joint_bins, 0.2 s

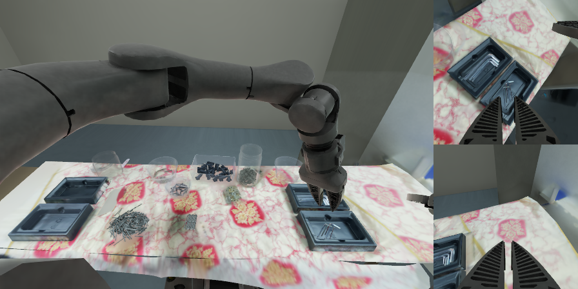R joints -139 -33 65 -138 86 -56 -28, 112 -572 137, 71 -28 -65, -37 -93 0, 12. L joints -8 -7 96 -77 -149 46 45, 105 -306 126, 3 -40 -92, -75 -61 24, 27. Base. Camera -233 26 557, 84 -1 -54, -1 -100 0

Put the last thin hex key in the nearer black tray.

done
